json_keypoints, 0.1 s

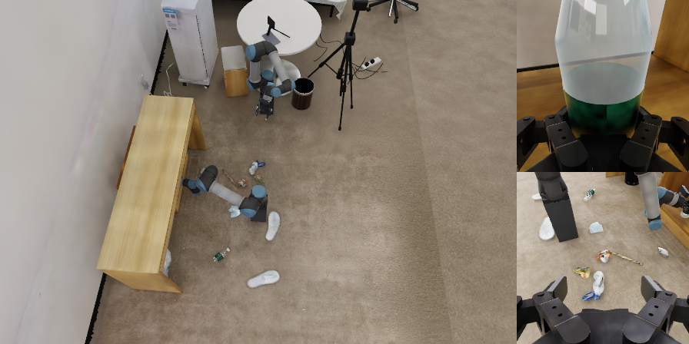R 30 -88 561, 26 70 -67, 94 -34 0, 84. L 841 372 171, 88 -32 -34, -34 -94 0, 58. Camera -81 1750 3136, 3 -45 -89, -100 -7 0
{"right": {"points": [-1.3, -171.2, 641.6, -19.5, -69.7, 561.0, 78.6, -105.6, 561.3]}, "left": {"points": [734.8, 410.0, 211.9, 827.8, 335.3, 170.6, 854.1, 408.8, 170.6]}}

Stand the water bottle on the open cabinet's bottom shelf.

{"right": {"points": [-1.4, -170.9, 641.4, -19.6, -69.4, 560.8, 78.5, -105.4, 561.1]}, "left": {"points": [734.9, 409.9, 208.9, 834.6, 353.8, 167.7, 847.5, 390.0, 167.7]}}
